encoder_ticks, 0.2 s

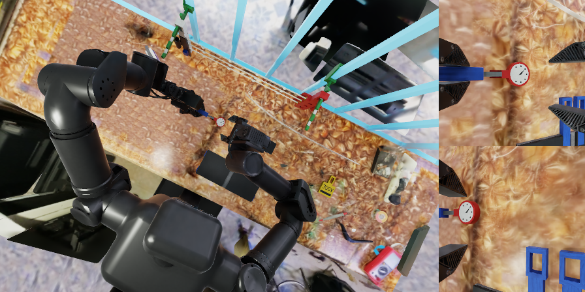R joints 127 -156 -114 -123 -163 -80 -78, 364 34 72, -3 42 -91, -100 -8 -1, 66. L joints 47 158 -7 -114 79 -26 -15, 370 174 35, 3 -50 -87, -100 -7 1, 20. Camera 295 32 996, -1 -1 -100, 52 -86 0
3493,274,752,645,196,1139,1164,66,2577,3850,1969,750,2946,1758,1879,20

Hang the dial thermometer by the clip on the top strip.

3493,274,752,645,196,1139,1164,66,2583,3854,1977,754,2951,1759,1881,0
